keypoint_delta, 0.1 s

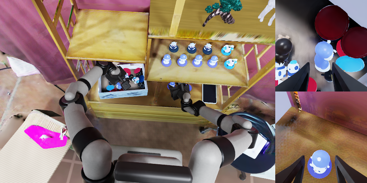R 216 1091 529, -37 50 79, 90 0 43, 46. L -105 1099 547, 2 100 -2, -78 0 -63, 34. Camera 1135, 1 91 41, 100 -1 0

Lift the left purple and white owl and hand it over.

R500500500496500498504500502 L500502500497499496504499501
